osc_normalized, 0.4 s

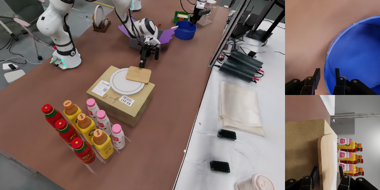R 560 -475 167, 23 -96 -18, 5 -18 98, 45. L 697 405 78, -2 -1 -100, -58 -82 1, 30. Camera 846 -1122 841, -22 55 -80, 90 44 6

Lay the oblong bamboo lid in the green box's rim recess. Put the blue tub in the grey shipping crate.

[0.001, 0.000, -0.002, -0.004, 0.000, 0.000, 0.90, 0.003, -0.003, -0.001, 0.002, -0.001, 0.004, 1.00]
